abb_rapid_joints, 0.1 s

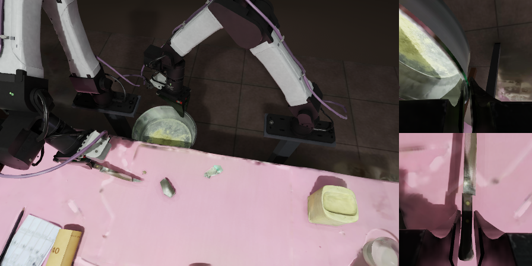R joints 3 78 43 -46 -27 -81, 228 -252 59, 11 46 -88, 99 -9 7, 17. L joints -105 136 87 -40 -16 4, -51 -76 -64, 26 -9 -96, -91 30 -28, 6. Camera 409 71 637, -48 -8 -87, -17 99 0
T_ROB_R: MoveAbsJ [3.5,78.0,42.9,-46.3,-27.0,-80.5], vmax, fine, tool0;
T_ROB_R: g_MoveTo 17.4;
T_ROB_L: MoveAbsJ [-104.7,136.1,87.4,-40.2,-15.8,3.5], vmax, fine, tool0;
T_ROB_L: g_MoveTo 5.6;

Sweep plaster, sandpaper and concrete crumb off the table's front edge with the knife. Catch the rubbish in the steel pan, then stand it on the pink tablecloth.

T_ROB_R: g_MoveTo 0.0;
T_ROB_L: MoveAbsJ [-104.7,136.0,87.3,-41.0,-17.3,3.5], vmax, fine, tool0;
T_ROB_L: g_MoveTo 0.0;
